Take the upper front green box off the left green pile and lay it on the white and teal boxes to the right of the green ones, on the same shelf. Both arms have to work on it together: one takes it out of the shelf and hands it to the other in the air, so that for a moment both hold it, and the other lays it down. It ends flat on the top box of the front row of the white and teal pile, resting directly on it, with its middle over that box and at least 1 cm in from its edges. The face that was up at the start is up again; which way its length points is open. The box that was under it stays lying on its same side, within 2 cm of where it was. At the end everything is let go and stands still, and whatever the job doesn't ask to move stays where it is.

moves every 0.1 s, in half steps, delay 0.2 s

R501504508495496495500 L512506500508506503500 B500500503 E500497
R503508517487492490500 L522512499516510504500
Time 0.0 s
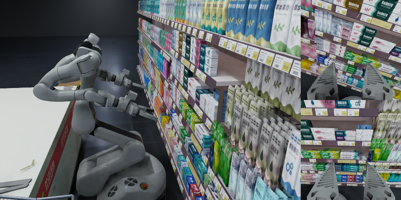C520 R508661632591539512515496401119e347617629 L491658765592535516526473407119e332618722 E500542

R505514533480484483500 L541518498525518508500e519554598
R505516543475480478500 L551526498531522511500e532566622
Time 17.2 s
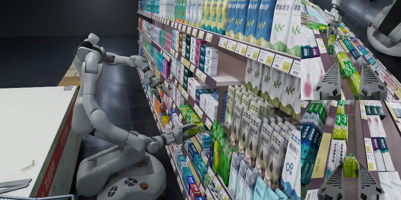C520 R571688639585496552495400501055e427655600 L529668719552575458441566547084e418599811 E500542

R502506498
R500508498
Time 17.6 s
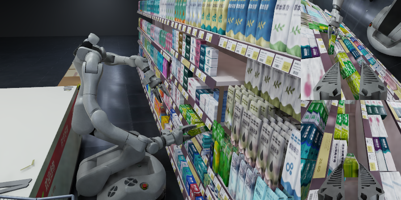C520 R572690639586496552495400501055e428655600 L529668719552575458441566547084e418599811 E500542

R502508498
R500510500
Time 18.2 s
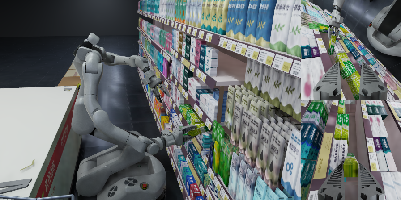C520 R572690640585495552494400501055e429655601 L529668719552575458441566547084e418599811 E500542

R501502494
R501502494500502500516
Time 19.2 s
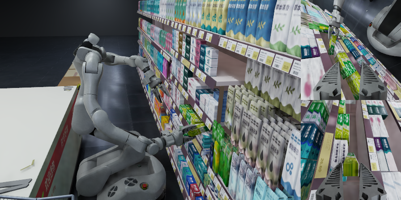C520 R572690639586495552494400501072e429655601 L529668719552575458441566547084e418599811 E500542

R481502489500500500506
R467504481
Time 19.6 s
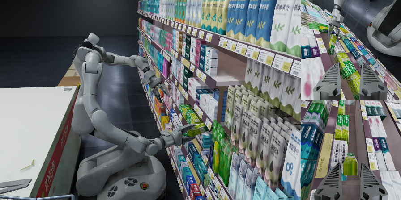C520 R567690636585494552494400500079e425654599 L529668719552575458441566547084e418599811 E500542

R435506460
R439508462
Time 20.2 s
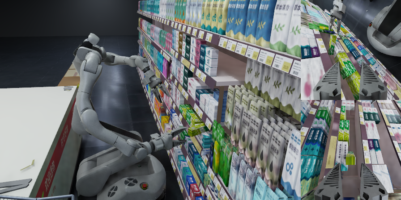C520 R554691628585495552494400500079e414652593 L529668719552575458441566547084e418599811 E500542

R501498496
R501498496
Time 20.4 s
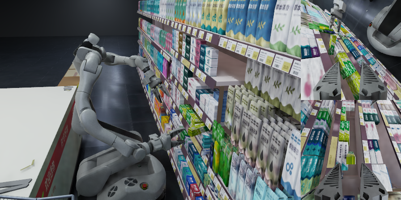C520 R553691628585495552494400500079e413651592 L529668719552575458441566547084e418599811 E500542

R501496496
R501496496
R501498496
hold
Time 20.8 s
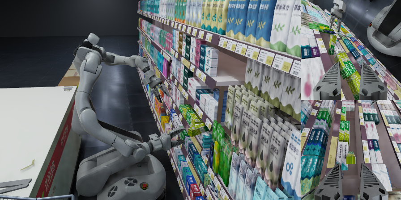C520 R553691627586495552494400500079e413651592 L529668719552575458441566547084e418599811 E500542

hold
hold
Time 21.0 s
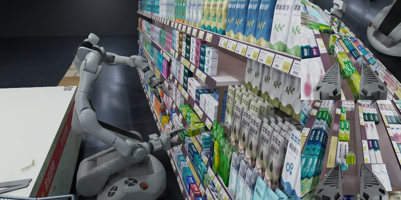C520 R553691627585495552494400500079e413651592 L529668719552575458441566547084e418599811 E500542

hold
hold
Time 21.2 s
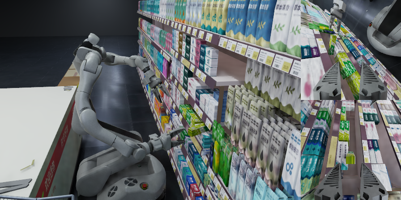C520 R553691627586495552494400500079e413651592 L529668719552575458441566547084e418599811 E500542

hold
hold
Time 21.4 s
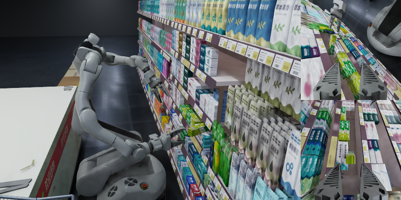C520 R553691627586495552494400500079e413651592 L529668719552575458441566547084e418599811 E500542

hold
hold
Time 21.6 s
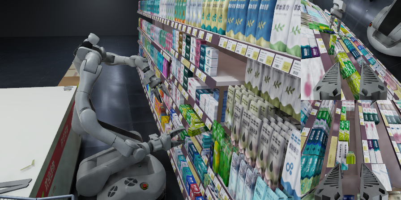C520 R553691627586495552494400500079e413651592 L529668719552575458441566547084e418599811 E500542

hold
hold
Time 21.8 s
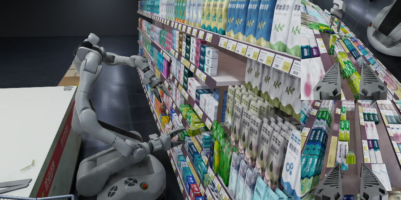C520 R553691627586495552494400500079e413651592 L529668719552575458441566547084e418599811 E500542

hold
hold
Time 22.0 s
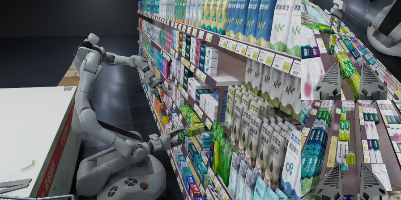C520 R553691627586495552494400500079e413651592 L529668719552575458441566547084e418599811 E500542

done
